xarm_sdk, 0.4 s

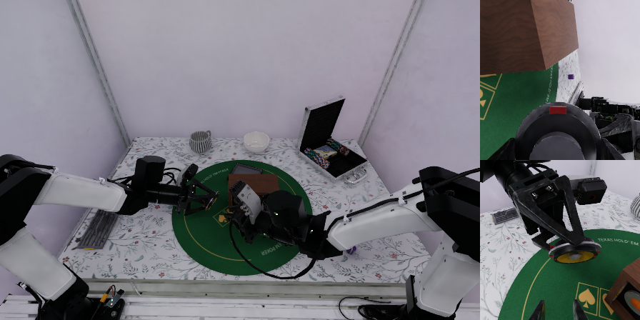R 209 37 144, 48 82 -30, 86 -50 1, 23. L 265 104 130, 11 -94 -32, -16 -33 93, 67. Camera -167 -1 655, 76 2 -65, 2 -100 0
right.set_servo_cartesian([208.7, 36.6, 144.2, 177.9, -72.4, 61.8])
right.set_gripper_position(210)
left.set_servo_cartesian([265.2, 104.3, 129.6, 108.8, -10.8, 2.9])
left.set_gripper_position(605)

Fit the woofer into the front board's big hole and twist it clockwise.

right.set_servo_cartesian([216.1, 48.9, 157.2, 179.8, -76.2, 59.5])
right.set_gripper_position(202)
left.set_servo_cartesian([243.8, 96.0, 146.3, 104.3, -8.5, -0.5])
left.set_gripper_position(501)
